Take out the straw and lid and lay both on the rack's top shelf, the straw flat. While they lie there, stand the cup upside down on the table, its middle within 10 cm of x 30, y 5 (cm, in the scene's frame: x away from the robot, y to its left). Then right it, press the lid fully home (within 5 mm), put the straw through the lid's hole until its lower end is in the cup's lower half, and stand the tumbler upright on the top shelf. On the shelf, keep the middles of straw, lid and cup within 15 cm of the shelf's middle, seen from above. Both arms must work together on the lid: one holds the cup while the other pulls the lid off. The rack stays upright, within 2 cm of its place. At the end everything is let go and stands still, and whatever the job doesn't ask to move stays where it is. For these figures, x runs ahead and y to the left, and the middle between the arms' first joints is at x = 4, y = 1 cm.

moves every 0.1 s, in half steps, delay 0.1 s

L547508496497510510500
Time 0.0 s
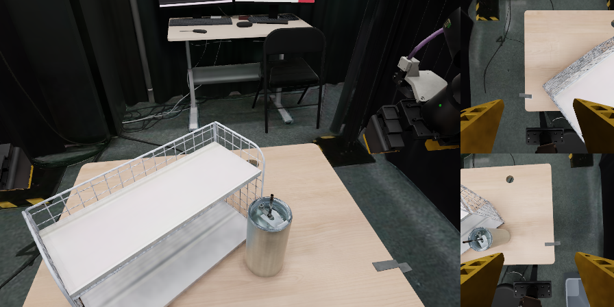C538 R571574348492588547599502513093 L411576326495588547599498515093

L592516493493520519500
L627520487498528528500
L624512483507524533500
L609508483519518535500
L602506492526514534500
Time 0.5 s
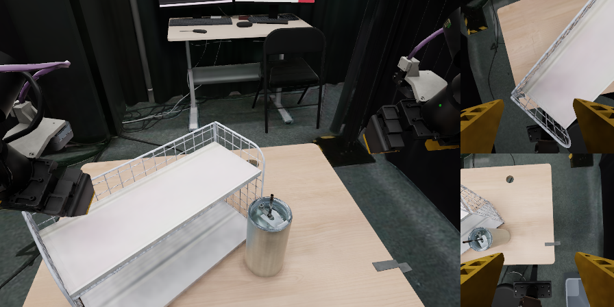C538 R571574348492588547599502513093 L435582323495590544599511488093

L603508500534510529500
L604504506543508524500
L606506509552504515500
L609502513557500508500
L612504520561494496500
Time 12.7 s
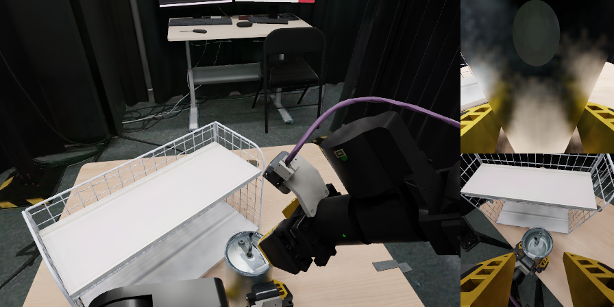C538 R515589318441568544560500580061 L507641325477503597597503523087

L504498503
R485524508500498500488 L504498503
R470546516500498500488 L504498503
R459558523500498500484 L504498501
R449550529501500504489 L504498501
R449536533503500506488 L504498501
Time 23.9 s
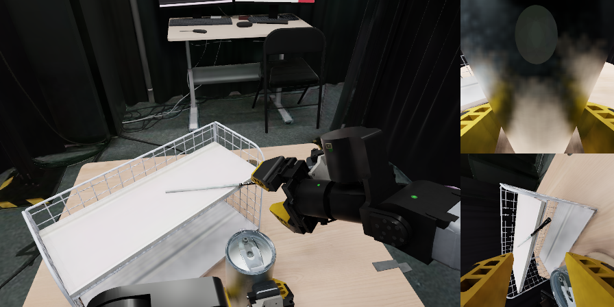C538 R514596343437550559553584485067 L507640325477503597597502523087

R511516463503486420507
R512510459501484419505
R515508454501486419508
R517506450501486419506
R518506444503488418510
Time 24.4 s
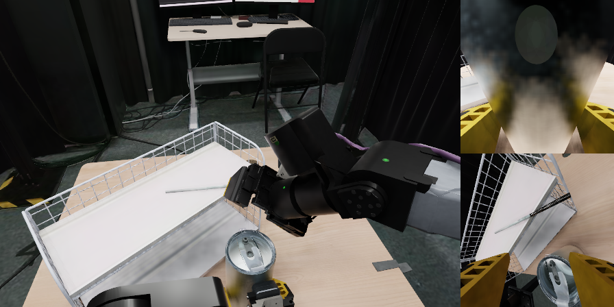C538 R508597336456572553584554497078 L507640325477503597597502523087

R522502441506490416507
R524500441512490417510
R530496444519490420507
R541494467516498440500
R550490489514506459500
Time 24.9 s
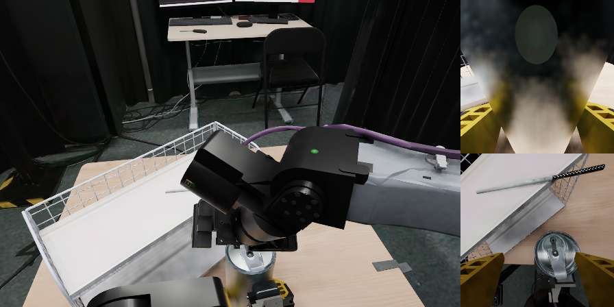C538 R501599322481583552598514513093 L507640325477503597597502523087

R552484507510510475500
R541482508508510483500
R533482507506508489500
R529482506506506489500
R526488504503506490500
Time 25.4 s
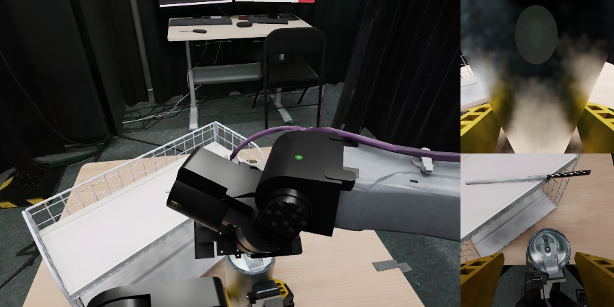C538 R504598322490583556599504512093 L507640325477503597597502523087

R522494501501504492500
R516500498499502494500
R510500499
R504500499
hold
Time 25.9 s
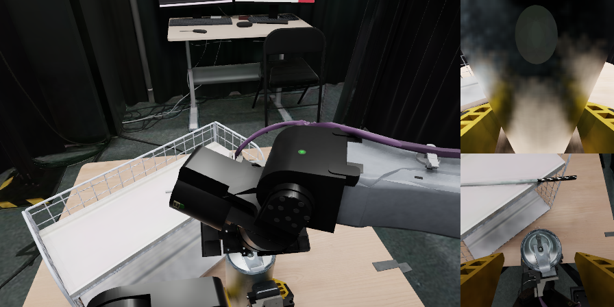C538 R507597322494582556599500510093 L507640325477503597597502523087

hold
hold
R501524506
R502550512
R507566511
R501566508
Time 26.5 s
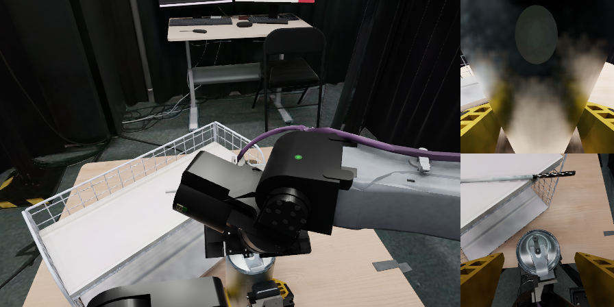C538 R509602323497583556600498508093 L507640325477503597597502523087

R489544505503494506500
R486532502503494510500
R488520502503494508500
R492514499501494506500
R494512497499494504500
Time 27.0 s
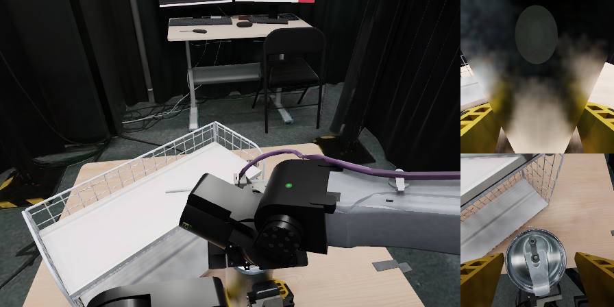C538 R509609324497582556600499507093 L508641325477503597597502523087

R496510497500494502500
R498510498500494502500
R498510498
R498506498
R496502497
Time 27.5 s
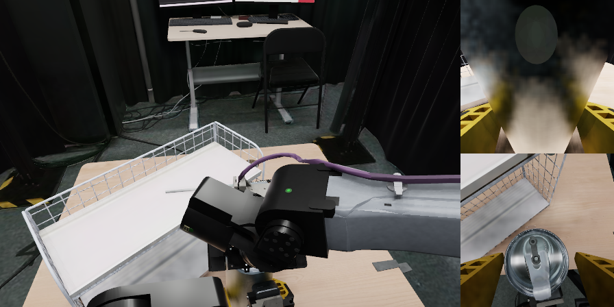C538 R509610324496582557600499509093 L508641325477504597597502523087

R496500497
R498502498
R499504496
R501502496
hold
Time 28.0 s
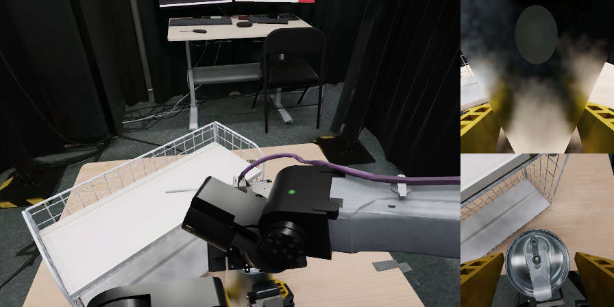C538 R509610324495582557599499510093 L508641325477504597597502523087

hold
R500500498498500500477
R500502500500500500477
R502500500500500498486
R502502498500502498486
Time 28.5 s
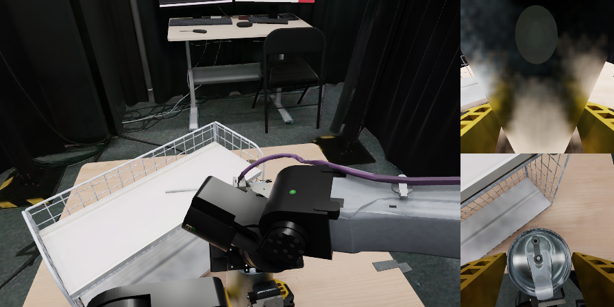C538 R508610324494582556599500510085 L508641325477504597597503523087

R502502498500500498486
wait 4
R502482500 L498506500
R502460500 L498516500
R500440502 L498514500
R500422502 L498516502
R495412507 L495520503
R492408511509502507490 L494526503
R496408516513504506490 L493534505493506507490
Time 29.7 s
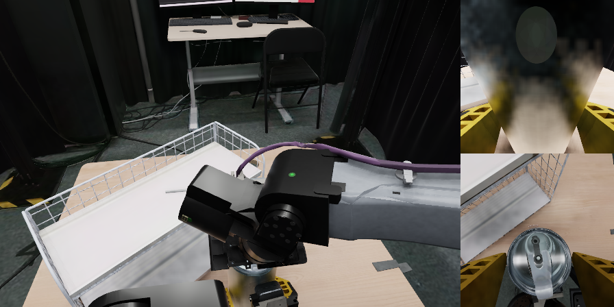C538 R508605322495585552599499512085 L509638324476501597597499524087

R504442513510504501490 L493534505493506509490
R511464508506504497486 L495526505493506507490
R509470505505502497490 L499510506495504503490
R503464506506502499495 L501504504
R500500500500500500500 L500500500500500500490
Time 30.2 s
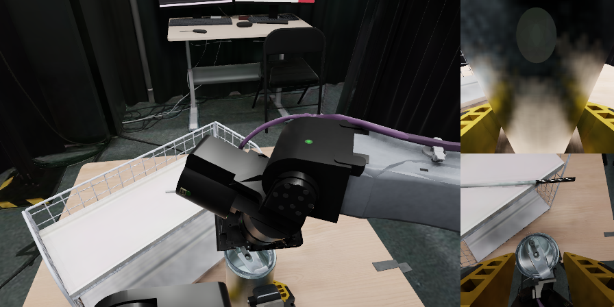C538 R508596323493584554599501511061 L508641324477502597597501523087

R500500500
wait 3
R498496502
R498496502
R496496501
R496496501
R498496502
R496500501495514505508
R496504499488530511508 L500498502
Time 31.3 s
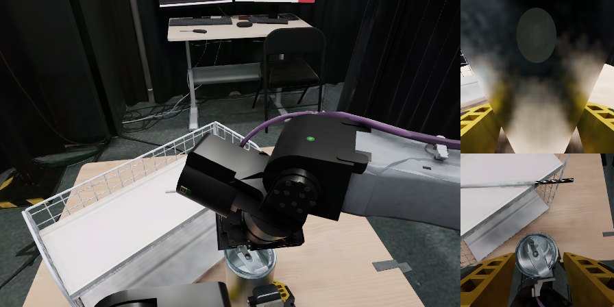C538 R508596323494584554599501511062 L508641324477502597597501523087

R496512499484542514513 L502498502498502502490
R498522498478550513509 L501498504
R503526496476554513512 L501498504
R503524494476556513508 L501496504497504504490
R505524493478558511513 L501496504
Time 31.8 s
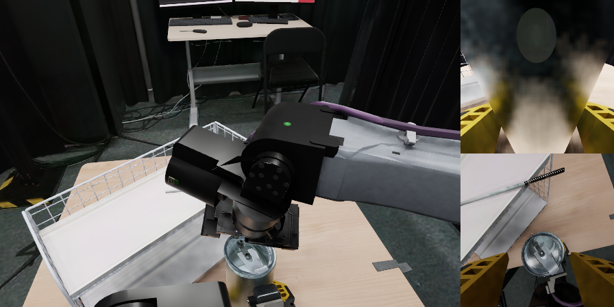C538 R507596324498587548599509487082 L508641324477502597597501523087

R505524491479560509509 L504496503
R507522491483544506500 L504496503
R509518493488528502500 L504496501
R509514493490516499500 L502496500
R509512495492510497500
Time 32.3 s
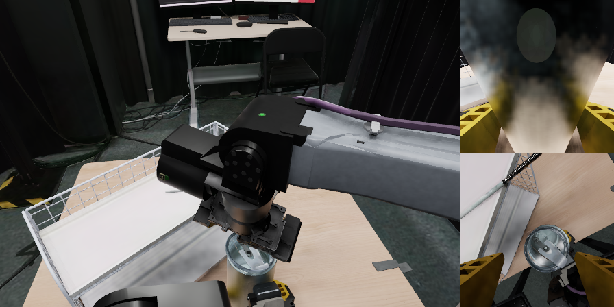C538 R506598324504591541592513462093 L508640325479503598598503521087

R507510495492508497500
R507510495493506495500
R505510497495504495500
R502508498
R502504498
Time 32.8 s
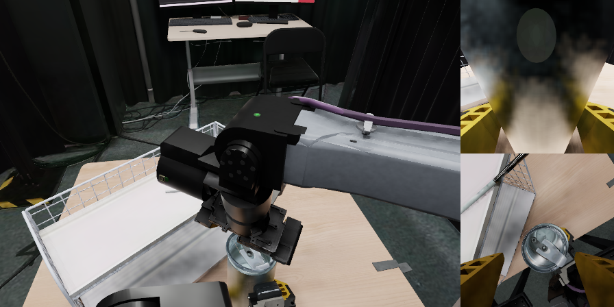C538 R507599323506592539590511459093 L508640325479503598598503521087

hold
hold
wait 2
R490500499501478506494
R478500495500458512494
R471500494505440519491
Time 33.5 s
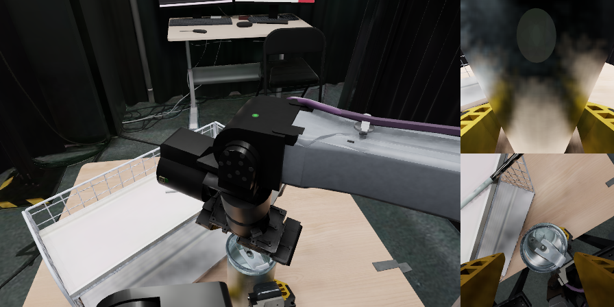C538 R507600323506592538591510461089 L508640325479503598598503521087

R463492493511430526494
R456484494516424530491
R448482497520422531494
R443482500526422530492
R441482500532422529494
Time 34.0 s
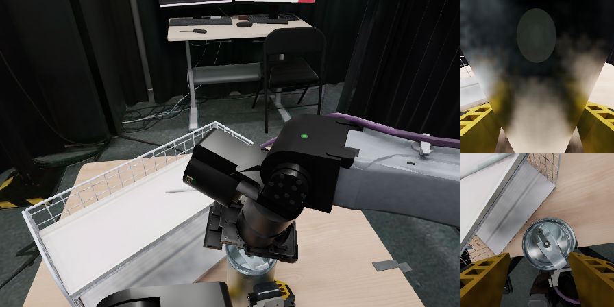C538 R505602320484591537598519498075 L508640325479503598598503521087

R449478503527442526500
R457474506521462521500
R464472509516478518500
R473478506512486516500
R479482505510488516500
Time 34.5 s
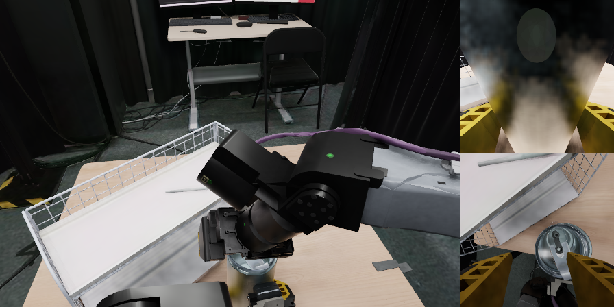C538 R501602320469587539594523524070 L508640325478503598598503521087

R481482503508490513500
R485482504508494513500
R487484504507496511500
R492492503503498506500
R494498501
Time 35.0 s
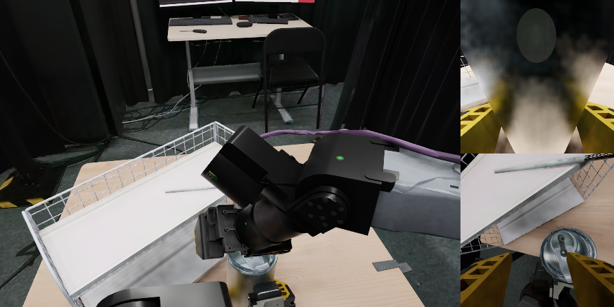C538 R499600320462583540592527529070 L508640325478503598598503521087

hold
hold
hold
hold
R502518502502502498464
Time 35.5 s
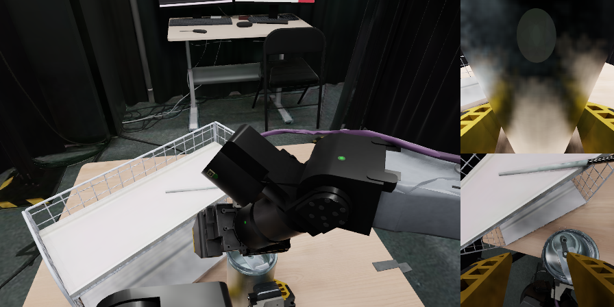C538 R498599320461583540591528530070 L508640325478503598598503521087

R504532503506502497464
R502536502506502497474
R500522502508502499491
R493506505510502503492
R493504505510502503500
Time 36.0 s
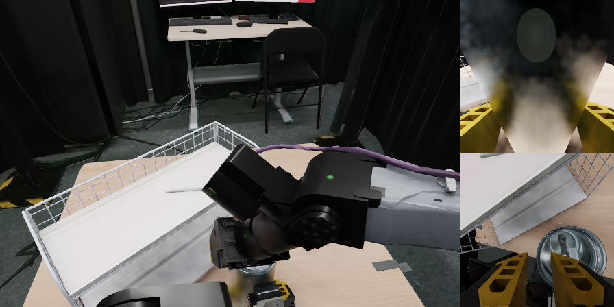C538 R499606320463584540592527530026 L508640325478503598598503521087

R495500503508502501500
R497496504508502501500
R499494504508504501500
R502494502508504499500
R502496502506504499500
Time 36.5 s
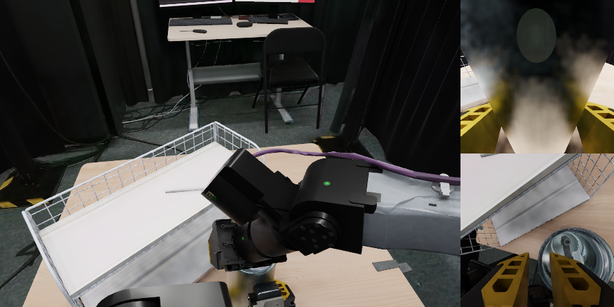C538 R498607320461583540591528530023 L508640325478503598598503521087

R502494502506502499500
R504496503506502499500
R502496502
R502496500
hold
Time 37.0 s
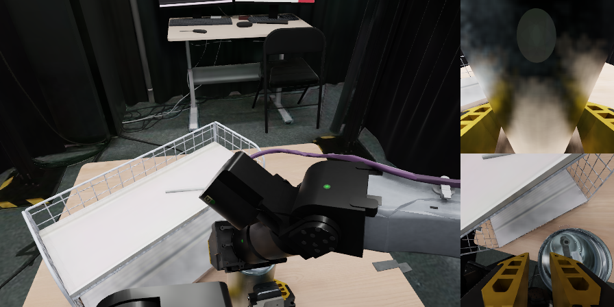C538 R498607320463582543592526531023 L508640325478503598598503521087

hold
hold
hold
hold
R500500500498502500477
R500500500498500500477
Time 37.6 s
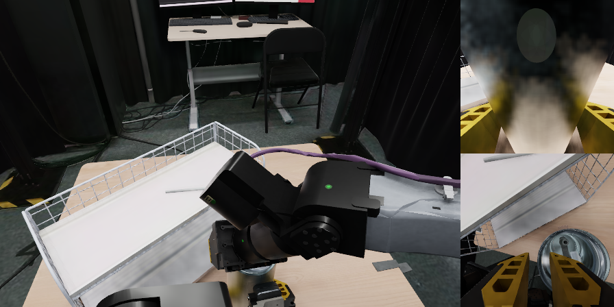C538 R498606321463582544592526530007 L508640325478503598598503521087

R500500500498500500494
R500500500498500500495
R500500500498500500495
R500500500498500500495
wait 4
R498490498
R498478498
R498468498
R498462498
R498476498
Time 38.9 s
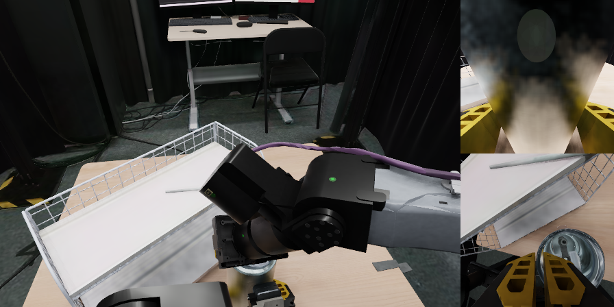C538 R498603321462581544592526530006 L508640325478503598598503522087

R501490496
hold
hold
hold
hold
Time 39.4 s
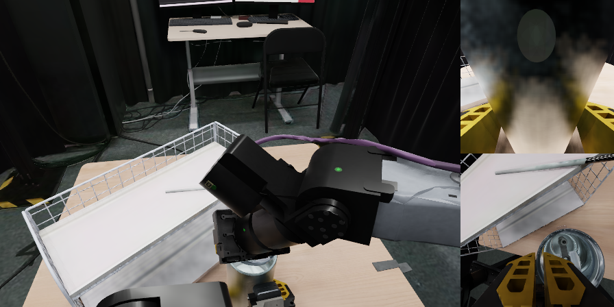C538 R498601320463582544592526530006 L508640325478503598598503522087

hold
hold
hold
hold
hold
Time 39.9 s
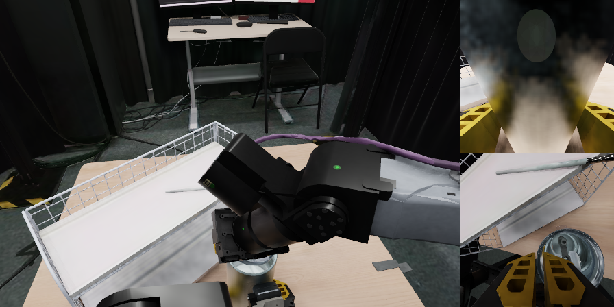C538 R498601320463582543592526530006 L508640325478503598598503522087

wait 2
R496464501505486497495
R490428501507472493495
R463424503511458491495
R447446503514448488495
R431486503513444480495
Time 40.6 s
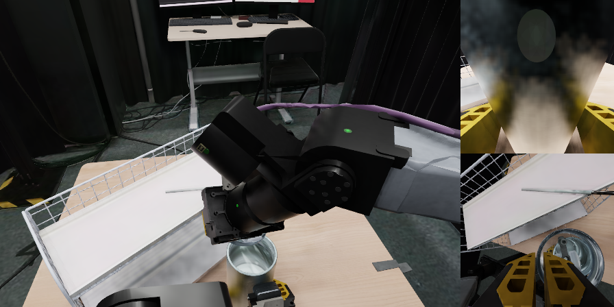C538 R493589321456579542587526541006 L508640325478503598598503522087

R417506501513442478495
R405502501514440484495
R401496500518440488495
R395490498519438493495 L500464498492500529490
R392488495519438493495 L500428498484502558490
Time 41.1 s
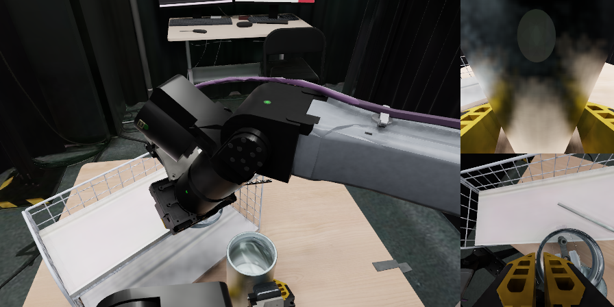C538 R476588324453582534573514567006 L508640325478503598598504522087

R392496493519438495495 L494416497478502584490
R394504491519440495495 L490416497475502593490
R427520488515452494495 L487440494474504603490
R451528487513464496495 L483458492473504609490
R475532489508476497495 L483462492473504609490
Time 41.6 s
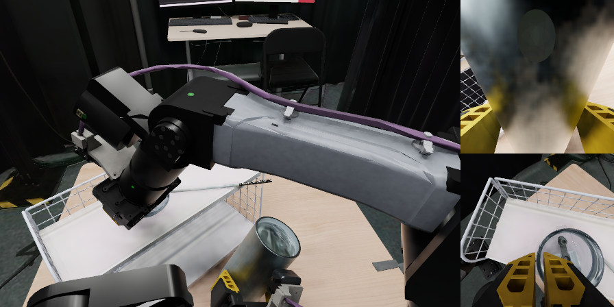C538 R457588325447581526550505587006 L506630324477504597583553517087

R479532491506484501495 L483458492473504607490
R481544491504488503495 L481456491473504605490
R483548492504490503495 L481458489474506603490
R483530492505490505495 L481460489474506603490
R483508494505490509495 L483460490474506603490
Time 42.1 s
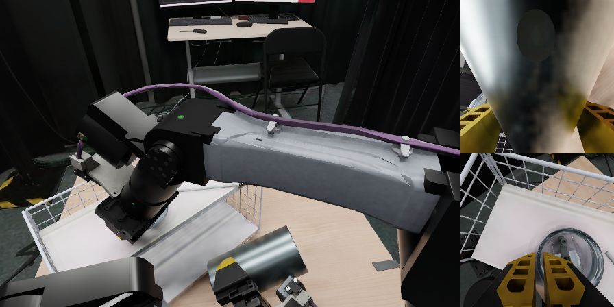C538 R456596324449583524546503589006 L502625323476505597531595503087

R483494494507492511495 L484462488474506603490
R487496492505492507495 L484462488474508603490
R489496492505492507495 L484460486474508601490
R491498491503492505495 L486460486476508602490
R493498491503494505495 L484462486474508603490
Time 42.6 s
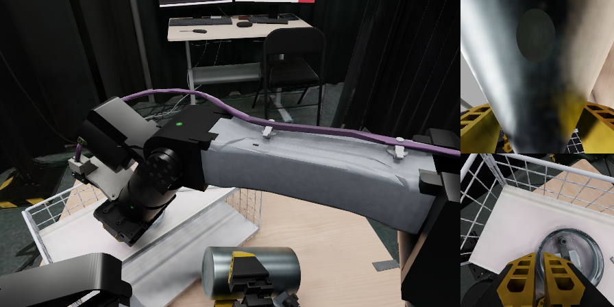C538 R455596325447581524544502590006 L499621322476505597467593487087

R497498492 L482464487473508605490
R501498494 L480466487473508605490
R503498496 L480466487475508606490
R503498496 L480474485475508606490
R503498496 L478480485473508607490
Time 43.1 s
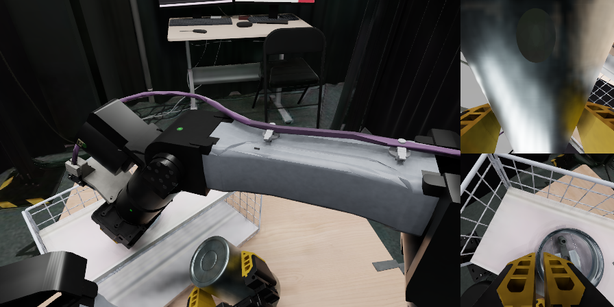C538 R454596324445580524542501591006 L496617320476505597418553477087

R503498496 L482496487477506592490
R503498496 L485508490481506576490
L489520492487504553490
L493530493491504539490
L497528494494504527490
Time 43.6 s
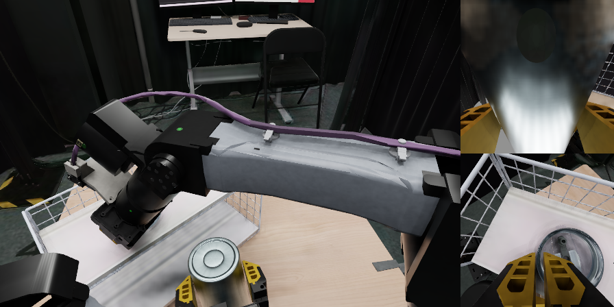C538 R454596324445580524542502591006 L493618319476505597403508476087

L499518496496502518490
L503506496499502508490
R504500501 L505500497
L505500497
L503500496
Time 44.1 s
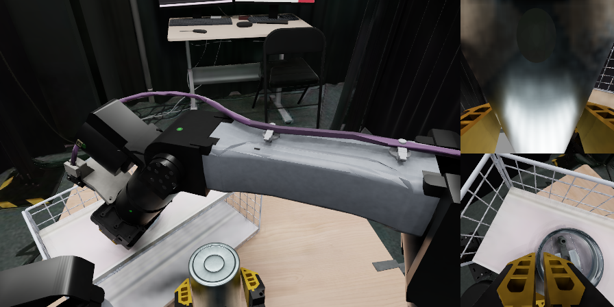C538 R454596323444580524542502591006 L493621319476506597403499477087

hold
hold
hold
hold
hold
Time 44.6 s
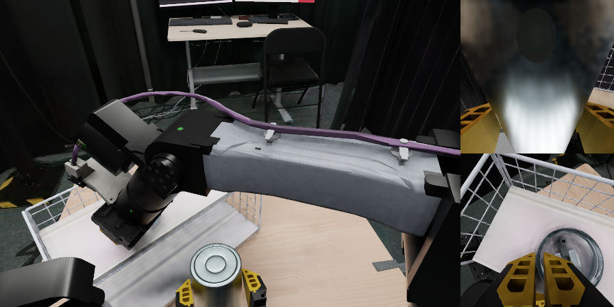C538 R454596323445580524542502591006 L493621318477506597403498477087

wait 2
R500502502 L498500500500500500514
R500504502 L498500500500500500508
R500504502500500500519 L500500500500500500507
R499504504500500500519
R497502504500500500514
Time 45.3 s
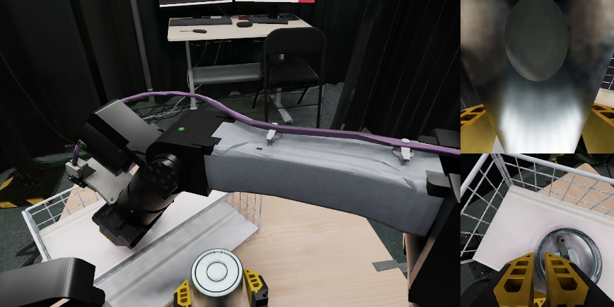C538 R454596323445580524542502591017 L493621318477505597403498477093

R497502504
R497502504
R497502504
R497502504 L502498484500506500500
R497502504 L505496466500514500500
R499478504500500500508 L507494452500520500500
R499454504500500500508 L507484450501520496500
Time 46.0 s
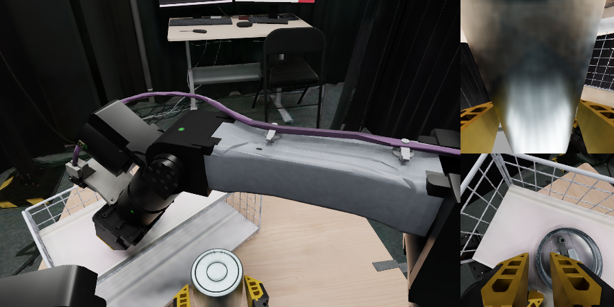C538 R454596323445580523542502591026 L493623315481505598402495482093

R508438517500500498533 L506478471501512492500
R514438532501498496529 L504480488501506490500
R526468544498496488540 L500486500501500492500
R535494553495496479533 L500486502501500494500
R525520536493496477520 L502484502501500492500
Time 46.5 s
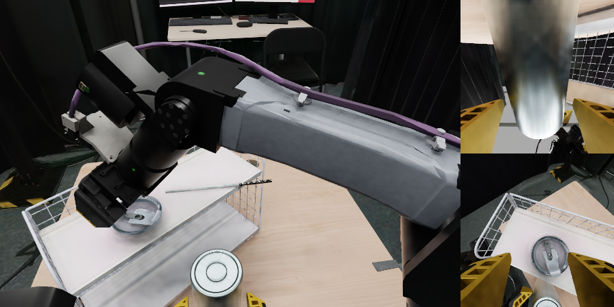C538 R456579328441576526542502591081 L494622310489505599401495489093

R514530514495494481500 L500486502501500492500
R505536497494494485500 L500488500501500494500
R498532498495494489500 L500492500
R494530499495496491500
R494528501495496491500
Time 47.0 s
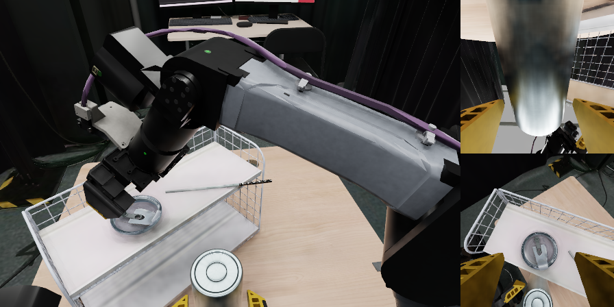C538 R460579331445580525541500591093 L494621310489505599401498489093

R494524501497498492500
R496514501
hold
R500492502
R498492502
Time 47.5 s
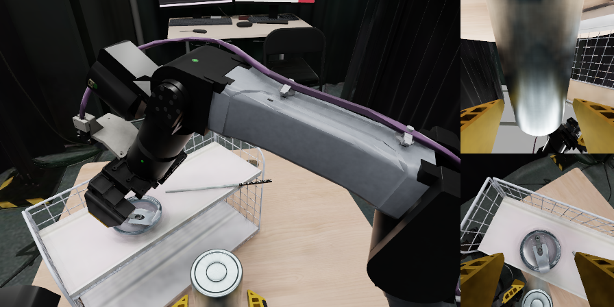C538 R459583331448583522540500592093 L494620310489505599401498489093

R500496502
hold
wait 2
L499502510500496500500
L500504518500492500500
L498506526500490500500
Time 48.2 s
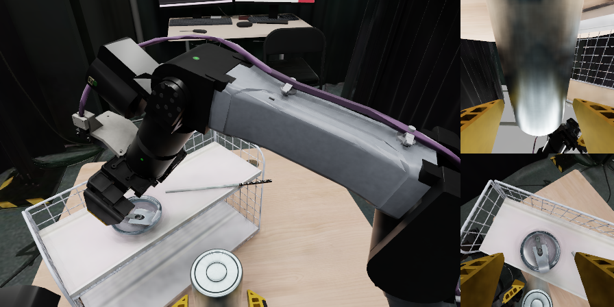C538 R459583331448582523540500592093 L494620310489505599401498489093

L498510530500488500500
L498516532499488504500
L500522530497488504500
L503520523497492504500
L504518513499494504500
